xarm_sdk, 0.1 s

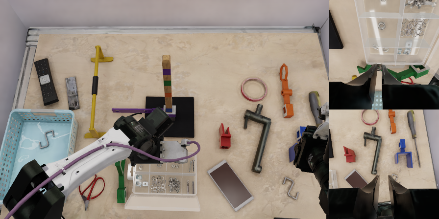R 205 -324 259, 74 -11 -66, -14 -99 0, 17. L 227 83 78, 1 -18 -98, -100 3 -1, 8. Camera -7 1 983, 40 2 -92, 0 -100 -2
right.set_servo_cartesian([205.2, -323.9, 258.7, -180.0, -48.6, -8.3])
right.set_gripper_position(162)
left.set_servo_cartesian([227.2, 82.5, 78.0, -179.2, -10.1, -91.8])
left.set_gripper_position(78)

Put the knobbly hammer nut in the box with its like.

right.set_servo_cartesian([205.4, -323.9, 258.8, -179.9, -48.6, -8.2])
right.set_gripper_position(156)
left.set_servo_cartesian([225.4, 84.0, 79.1, -179.5, -9.9, -91.5])
left.set_gripper_position(0)
